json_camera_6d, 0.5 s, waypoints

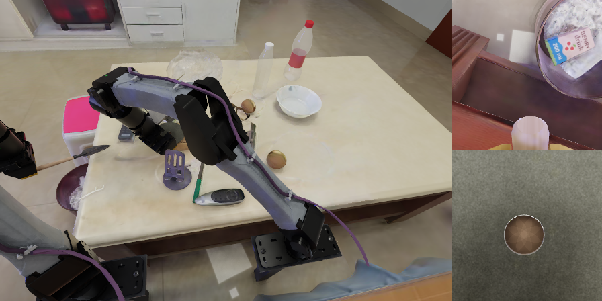R -203 -34 672, 19 34 92, 76 54 -36, 86. L -511 52 568, -9 63 77, -55 -68 49, 12. Camera 565, 7 -61 -79
{"right": {"position": [-0.203, -0.034, 0.672], "rotation": [0.620, -0.770, 0.153, 0.761, 0.542, -0.358], "gripper": 0.086}, "left": {"position": [-0.511, 0.052, 0.568], "rotation": [-0.831, 0.381, -0.405, -0.549, -0.678, 0.488], "gripper": 0.012}}

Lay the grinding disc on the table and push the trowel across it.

{"right": {"position": [-0.216, -0.056, 0.640], "rotation": [0.509, -0.841, 0.187, 0.853, 0.463, -0.240], "gripper": 0.075}, "left": {"position": [-0.511, 0.052, 0.568], "rotation": [-0.831, 0.381, -0.405, -0.549, -0.679, 0.487], "gripper": 0.000}}
